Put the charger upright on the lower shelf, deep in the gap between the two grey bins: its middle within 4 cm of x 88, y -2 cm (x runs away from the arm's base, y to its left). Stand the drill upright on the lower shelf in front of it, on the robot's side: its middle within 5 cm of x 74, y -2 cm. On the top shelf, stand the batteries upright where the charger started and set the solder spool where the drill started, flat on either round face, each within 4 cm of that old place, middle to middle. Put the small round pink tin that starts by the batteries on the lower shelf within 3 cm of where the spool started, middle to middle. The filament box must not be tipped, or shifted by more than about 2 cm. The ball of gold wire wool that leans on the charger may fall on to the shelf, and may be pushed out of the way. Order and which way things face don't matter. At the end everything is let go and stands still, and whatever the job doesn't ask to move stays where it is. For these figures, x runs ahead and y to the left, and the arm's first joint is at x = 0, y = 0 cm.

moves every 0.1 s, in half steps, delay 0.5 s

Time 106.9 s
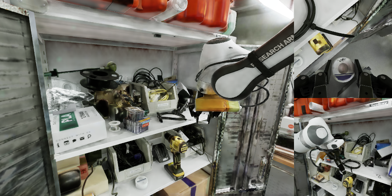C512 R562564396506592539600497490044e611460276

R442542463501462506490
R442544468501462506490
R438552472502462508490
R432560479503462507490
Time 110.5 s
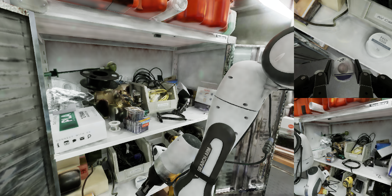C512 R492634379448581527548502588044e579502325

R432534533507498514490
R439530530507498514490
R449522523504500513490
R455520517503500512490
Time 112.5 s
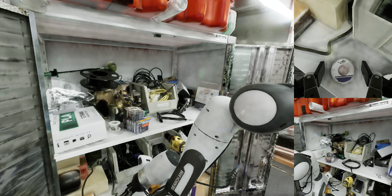C512 R474647389441575530545499589068e572525330

R502496499
R501496497
R500498496
R500498496
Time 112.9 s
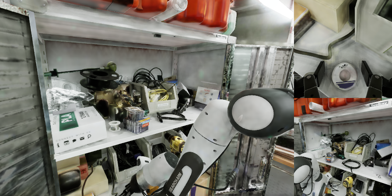C512 R473648390439573531545500589068e572528330

R503500496
R503500496
R503500496
R503500496
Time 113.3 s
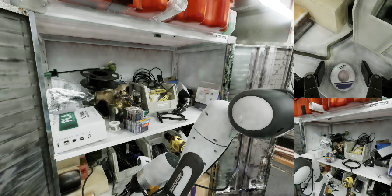C512 R473648390439573531545500589068e572528330

R503500496
R503500496
R503500496
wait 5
R521476488
R540454476499502498500
R552450451495508494506
R558450432493514490506
R552458424492516488506
R548464410489520487509
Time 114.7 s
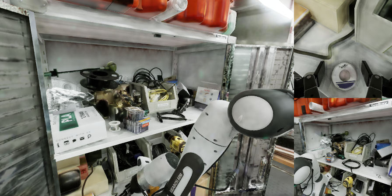C512 R473648389439573531545500590068e572526330

R545468409489522487508
R545472414489522487506
R538478437491518491500
R535480448491516491507
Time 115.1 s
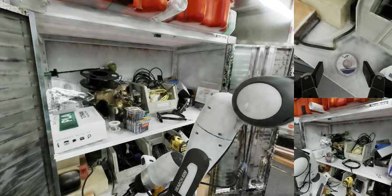C512 R479642383441574532547499588074e571518326

R533484458492516493507
R529488464493516495505
R523490465493514495500
R517490467494512496500
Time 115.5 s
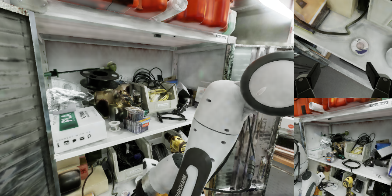C512 R483639370448578533553499585082e565508316

R514490473494510496500
R513492476494510496500
R512492479494510496500
R510494480496510495500
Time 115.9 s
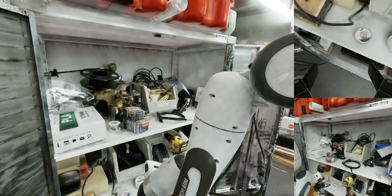C512 R487638364452581534558499582089e563502310

R508494480494510496500
R506496484495508498500
R504498489495506498500
R504498494495506498500
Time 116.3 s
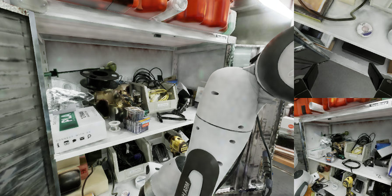C512 R489637361454582535560499580089e562500307

R503498496495506498500
R501498497495506498500
R500500496495506498500
R499500494496504497500
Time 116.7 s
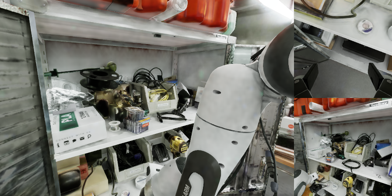C512 R489636359455582535561499580089e561498305

R497500495
hold
hold
hold
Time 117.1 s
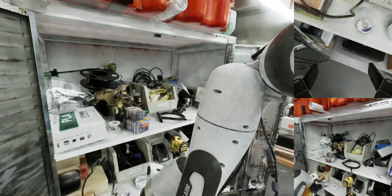C512 R490636359455582535562499579089e561498304

R502502504
hold
hold
hold
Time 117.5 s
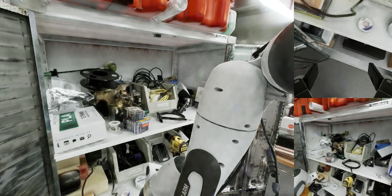C512 R489636358457583535563500578089e561497303

hold
hold
hold
hold
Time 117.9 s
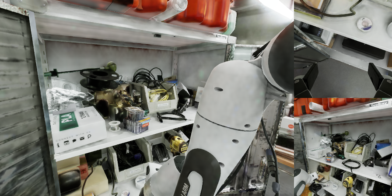C512 R489636359457583535563500578089e561497303

hold
hold
hold
hold
